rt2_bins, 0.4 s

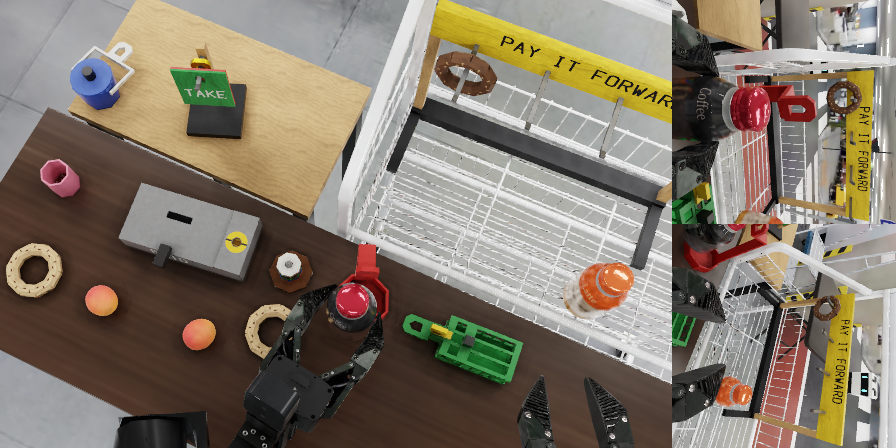R 337 -101 231, 83 32 -45, 36 -93 0, 45. L 356 133 98, 95 -15 -26, -15 -99 0, 61. Camera 190 89 985, 27 12 -96, 40 -92 0

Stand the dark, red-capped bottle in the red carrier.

0 128 128 128 128 128 128 137 144 126 125 128 128 128 127
